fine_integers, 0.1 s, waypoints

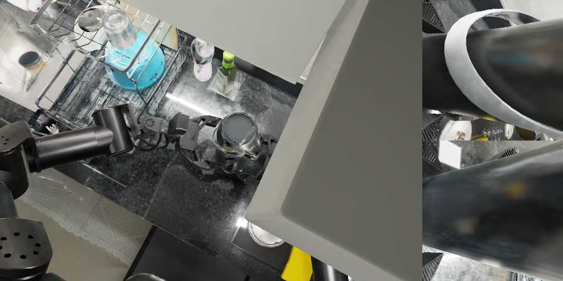R 435 37 54, -9 82 -57, 99 11 0, 103. L 430 63 110, 29 -89 -34, -95 -31 0, 103. Camera 216 15 1012, 22 12 -97, 47 -88 0
43492,3720,5446,-15337,-17067,-8063,10300,42995,6251,10988,17300,-12540,12123,10300

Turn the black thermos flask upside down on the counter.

43360,4120,5089,-15348,-17186,-8030,9905,42923,5656,10700,17277,-12572,12046,9906
